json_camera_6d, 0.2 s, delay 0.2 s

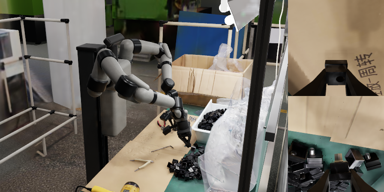R 226 239 1662, 27 89 37, 14 -41 90, 24. L 181 178 1852, 3 94 34, -68 -23 69, 22. Base. Camera 860, 0 -94 -34
{"right": {"position": [0.226, 0.239, 1.662], "rotation": [-0.952, 0.195, 0.235, 0.137, -0.414, 0.900], "gripper": 0.024}, "left": {"position": [0.181, 0.178, 1.852], "rotation": [-0.729, 0.253, -0.635, -0.684, -0.234, 0.691], "gripper": 0.022}, "base": [0.000, 0.000, 0.000]}

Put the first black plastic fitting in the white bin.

{"right": {"position": [0.224, 0.232, 1.665], "rotation": [-0.947, 0.115, 0.301, 0.217, -0.465, 0.859], "gripper": 0.000}, "left": {"position": [0.190, 0.164, 1.849], "rotation": [-0.728, 0.257, -0.636, -0.685, -0.221, 0.694], "gripper": 0.000}, "base": [0.000, 0.000, 0.000]}
